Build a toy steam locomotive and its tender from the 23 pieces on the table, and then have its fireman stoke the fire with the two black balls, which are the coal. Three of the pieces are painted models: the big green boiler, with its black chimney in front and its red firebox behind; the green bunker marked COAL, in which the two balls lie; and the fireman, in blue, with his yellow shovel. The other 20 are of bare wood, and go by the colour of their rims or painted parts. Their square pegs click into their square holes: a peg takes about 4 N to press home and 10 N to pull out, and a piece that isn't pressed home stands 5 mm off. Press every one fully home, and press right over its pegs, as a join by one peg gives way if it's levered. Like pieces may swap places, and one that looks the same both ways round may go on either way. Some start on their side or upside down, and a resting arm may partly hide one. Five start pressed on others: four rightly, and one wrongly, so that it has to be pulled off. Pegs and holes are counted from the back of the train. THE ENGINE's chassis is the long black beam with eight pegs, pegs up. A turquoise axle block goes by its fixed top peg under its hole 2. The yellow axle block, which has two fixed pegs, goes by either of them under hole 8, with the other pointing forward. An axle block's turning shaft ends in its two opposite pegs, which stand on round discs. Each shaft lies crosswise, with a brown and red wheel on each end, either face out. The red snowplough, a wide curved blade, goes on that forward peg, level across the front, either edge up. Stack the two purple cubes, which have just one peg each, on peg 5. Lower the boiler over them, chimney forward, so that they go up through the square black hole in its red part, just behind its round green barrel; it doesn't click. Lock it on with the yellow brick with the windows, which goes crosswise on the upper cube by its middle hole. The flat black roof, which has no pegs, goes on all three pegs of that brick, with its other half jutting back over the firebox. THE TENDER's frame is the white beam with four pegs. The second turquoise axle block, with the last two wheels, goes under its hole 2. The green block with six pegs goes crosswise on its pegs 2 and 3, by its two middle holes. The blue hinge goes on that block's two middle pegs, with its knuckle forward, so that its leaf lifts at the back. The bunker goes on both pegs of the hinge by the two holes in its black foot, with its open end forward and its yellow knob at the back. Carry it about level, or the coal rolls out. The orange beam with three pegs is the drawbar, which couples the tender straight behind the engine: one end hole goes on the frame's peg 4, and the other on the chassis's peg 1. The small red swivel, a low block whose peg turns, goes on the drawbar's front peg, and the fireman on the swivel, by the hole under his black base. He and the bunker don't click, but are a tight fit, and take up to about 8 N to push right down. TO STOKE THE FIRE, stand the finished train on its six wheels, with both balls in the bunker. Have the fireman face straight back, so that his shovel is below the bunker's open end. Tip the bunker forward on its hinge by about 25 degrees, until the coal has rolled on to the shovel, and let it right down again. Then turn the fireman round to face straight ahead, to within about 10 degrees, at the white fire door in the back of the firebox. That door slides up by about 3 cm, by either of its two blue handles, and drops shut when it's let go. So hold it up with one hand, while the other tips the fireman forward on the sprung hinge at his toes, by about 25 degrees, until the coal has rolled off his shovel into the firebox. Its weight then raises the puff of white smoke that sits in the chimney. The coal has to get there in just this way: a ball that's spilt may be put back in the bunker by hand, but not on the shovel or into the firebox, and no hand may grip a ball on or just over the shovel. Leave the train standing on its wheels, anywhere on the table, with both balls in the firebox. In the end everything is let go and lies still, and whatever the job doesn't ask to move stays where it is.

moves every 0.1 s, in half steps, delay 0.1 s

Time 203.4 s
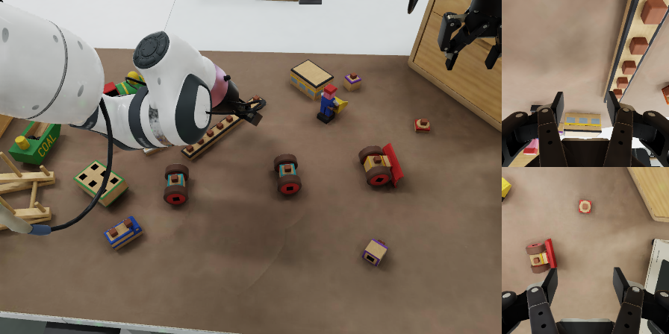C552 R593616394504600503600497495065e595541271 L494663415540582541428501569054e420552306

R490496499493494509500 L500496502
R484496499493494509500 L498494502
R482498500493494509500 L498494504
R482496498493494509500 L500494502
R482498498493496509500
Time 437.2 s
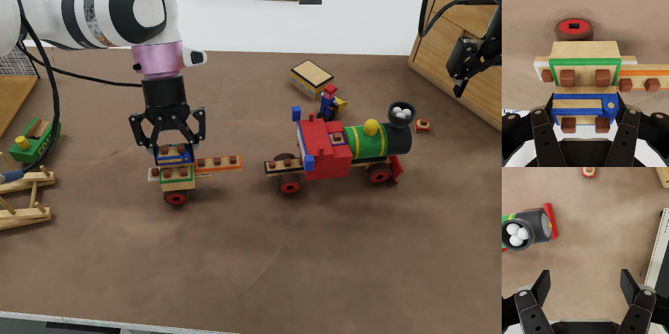C552 R592615375501600499600499497080e586538254 L458649369504587451600500508064e410547300

hold
hold
hold
hold
hold
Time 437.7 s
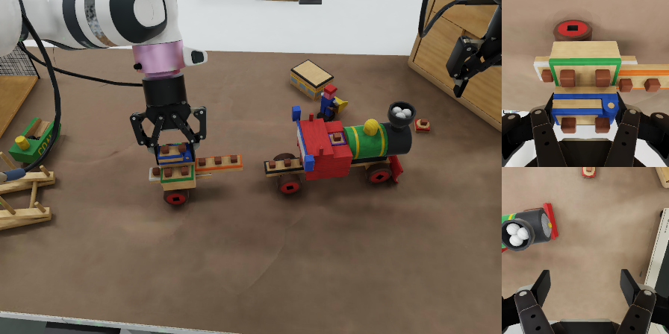C552 R592615375501600499600499497080e586538254 L458649369504587451600500508064e410547301

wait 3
L500500498
hold
L500502498
hold
L498504498
L498504498
L498506498
L500506498
L500506498
L500508498
L500508498
L498510500
L498508500
L500506500
L500504500
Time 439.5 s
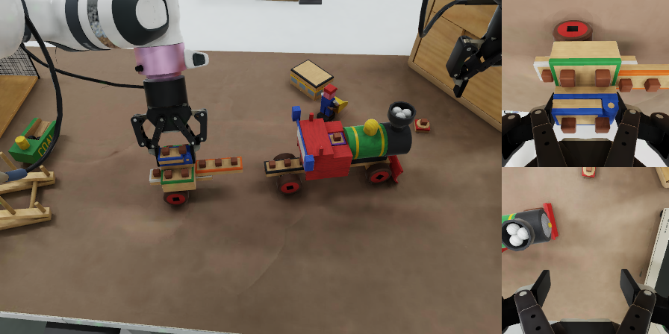C552 R592615375501600499600499497080e586538254 L458650369503587450600500507064e410548301

L500504500
L500504500
L500504500
L500504500
hold
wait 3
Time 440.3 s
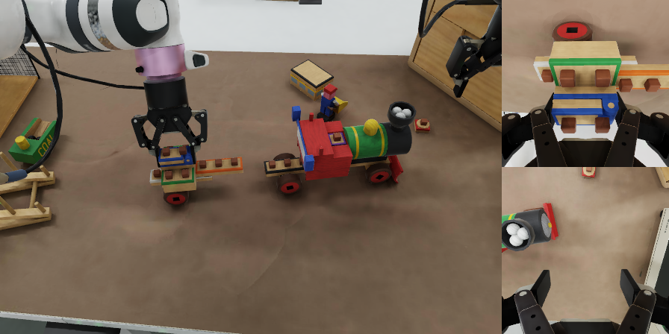C552 R592615375501600499600499497080e586538254 L458651369504587451600500508064e410548301

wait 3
L500510502502500500490
L500520504
L500522504504500498490
L499528506
L499530506506500497490
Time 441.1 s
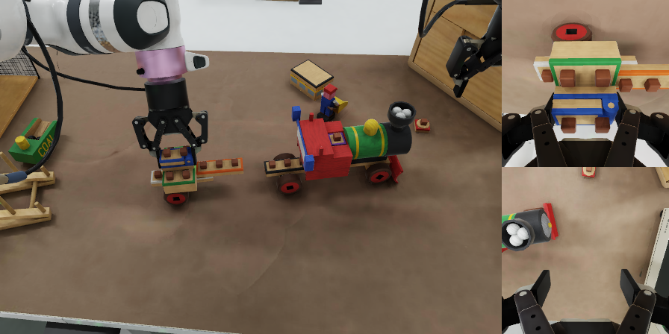C552 R592615375501600499600499497080e586538254 L459652369504587451600500508064e410548301

L499532508
L499530506
L498530504
L498530504
L498530504
L498530504
L498522500500502500490
L498512496498502500490
L498514496
L498514496
L498514496
L498514496
L498514496
L498512496
L498512496
L498512496
L498512496
L498512496
L498512496
L498512496
L498512496
L502478498
L504442498498502498490
L532432497500500496490
L560422498
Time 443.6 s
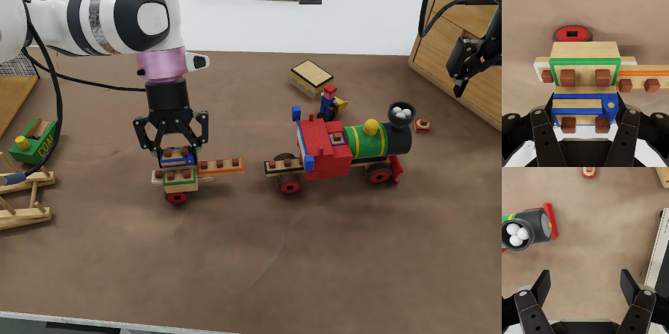C552 R592615375501600499600499497080e586538254 L459652370504588453600500508064e410547301

L574426495497498494490
L580446493497496494490
L574466493495496494490
L566480496493496495490
L558486501493496493490
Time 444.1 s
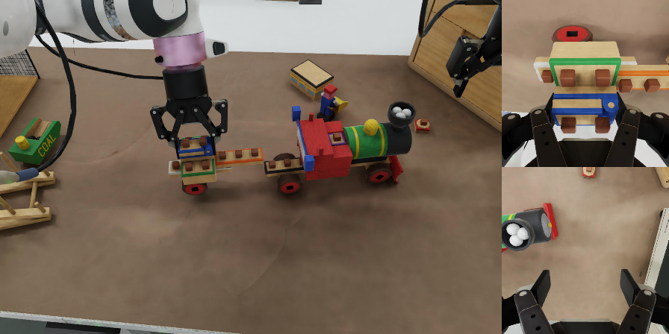C552 R592615375501600499600499497080e586538254 L470645370505589455600499508064e413547300

L553488505495494492490
L539494508495494492490
L529498509497496492490
L523500508497496492490
L521502508497496494490
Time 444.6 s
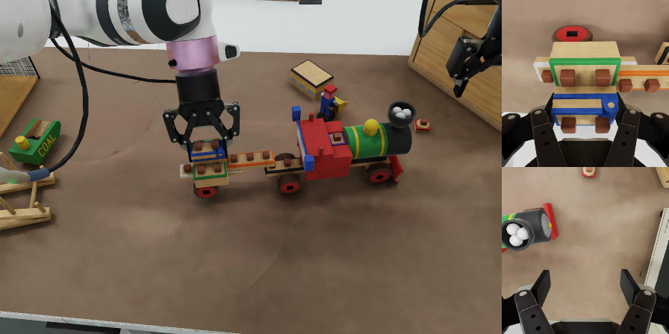C552 R592615375501600499600499497080e586538254 L475647369506589454600498509064e414549302

L519502506497496494490
L518504504497496494490
L516500505497498494490
L516494503
L514490503
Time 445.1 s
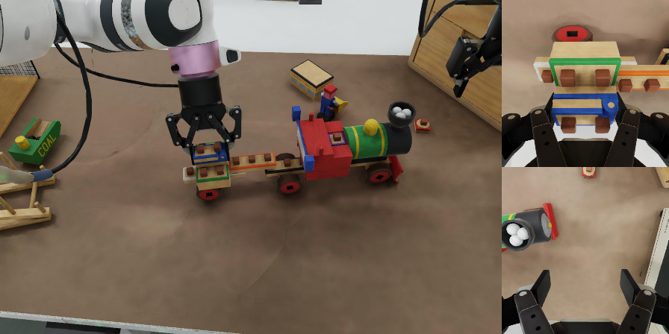C552 R592615375501600499600499497080e586538254 L475650370507588453600498509064e414550304

L514486503
L514486503
L512486503
L510486503
L504490504
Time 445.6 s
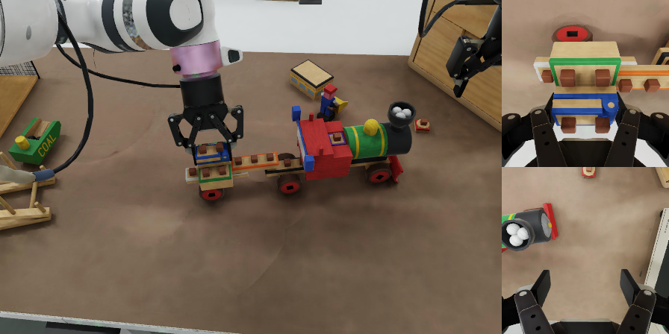C552 R592615375501600499600499497080e586538254 L477650370508588453599496510064e414550304

L500494502
L498496500
hold
hold
hold
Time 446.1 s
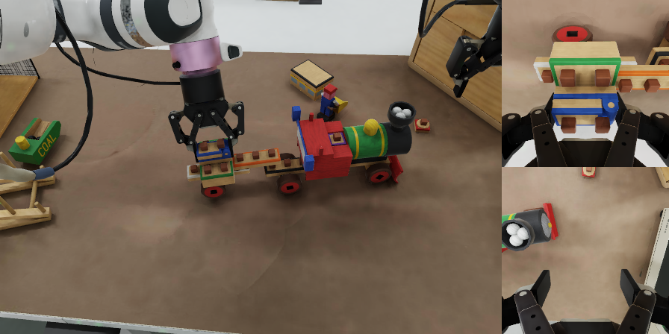C552 R592615375501600499600499497080e586538254 L477649371509588454599495510064e414550304

L500500496
L498500496
hold
hold
hold
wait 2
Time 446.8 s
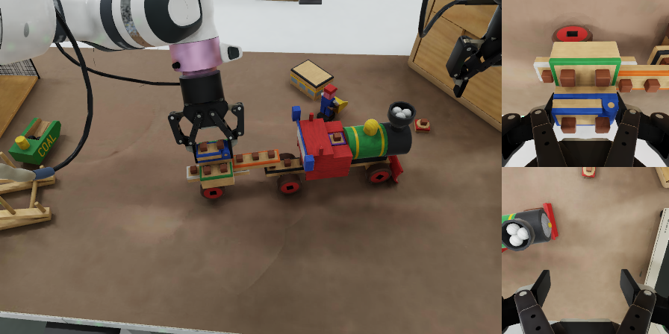C552 R592615375501600499600499497080e586538254 L477649370509588453599495510064e414550304

hold
L500504502
L500508502
L500510502
L500512502502498502490
L500510504
L500508504
L500506504
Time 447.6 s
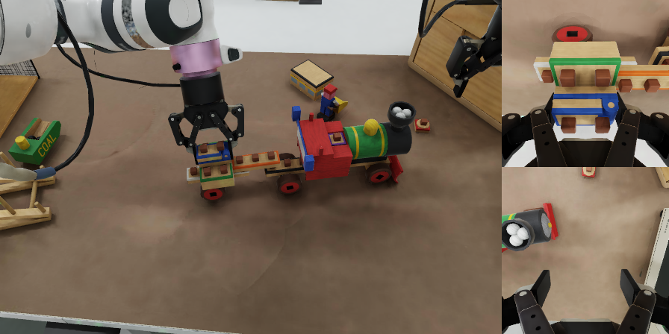C552 R592615375501600499600499497080e586538254 L477649370509587452599496511064e414550305

L500506504
L500506504
L500506504
L500506504
L500506504
L500506504
L500506502
L498506500
L498504498
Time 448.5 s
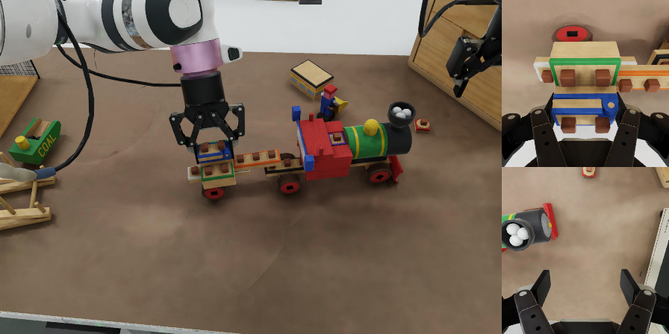C552 R592615375501600499600499497080e586538254 L478650371509588453599495511064e414550305

L496502498
L496500500
L496500500
hold
hold
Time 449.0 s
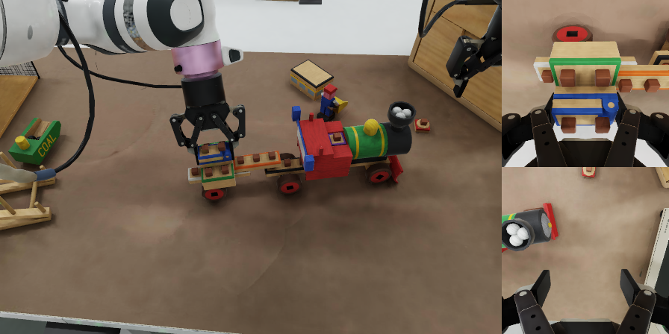C552 R592615375501600499600499497080e586538254 L478650370509588453599496511064e414550305

hold
hold
L500498498498500500490
L500500498
hold
hold
L500502498
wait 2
L500504498
L502504498
L502504500
L502506500
L502506500
L502508500
L502508502
L500510502
L500510502
L500508502
L502506502
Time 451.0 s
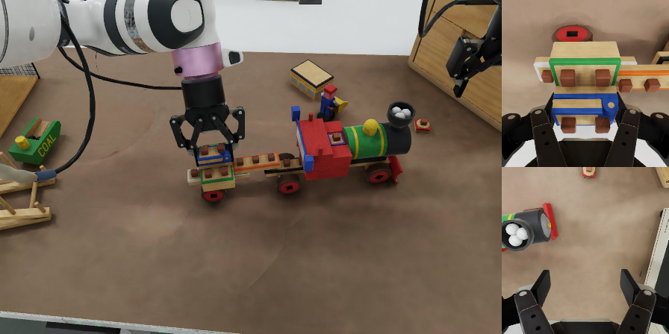C552 R592615375501600499600499497080e586538254 L477651370508588453599497511064e414550305

L502504502
L502504502
L502502502
L502502502
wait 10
L500500502500500500514
L500500502500500500514
